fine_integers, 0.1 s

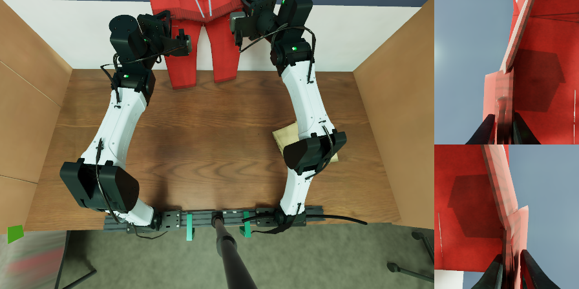R 625 -83 432, 87 48 -10, 11 3 99, 13. L 571 145 427, 95 -32 1, 2 2 -100, 12. Camera 65 30 785, 32 -4 -95, -3 -100 4
62452,-8282,43192,10142,16538,15139,1255,57107,14518,42699,-10019,14447,-14375,1202

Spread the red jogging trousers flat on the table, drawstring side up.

62338,-8272,43406,10137,16501,15156,0,57105,14513,42705,-10002,14437,-14384,0
